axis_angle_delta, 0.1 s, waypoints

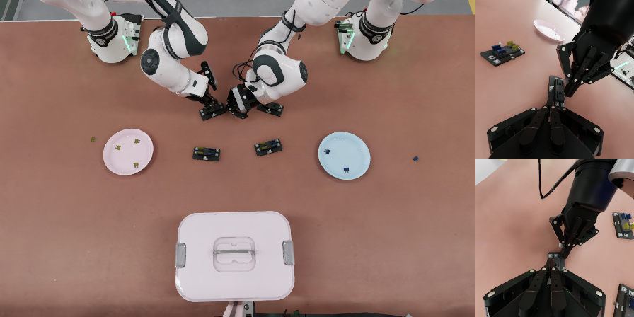R 273 -93 47, -19 41 -89, 92 38 -1, 3. L 295 -50 22, 0 -75 -66, -84 -36 41, 0. Camera 869 28 1034, -35 -3 -94, -1 100 -2

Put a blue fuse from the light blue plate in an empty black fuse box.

right position: 0.2 0.4 -0.6; rotation: 0.77 -0.44 0.46 1.3; gripper: 0.0
left position: 0.0 -0.1 -0.2; rotation: -0.27 0.93 -0.25 0.8; gripper: 0.0
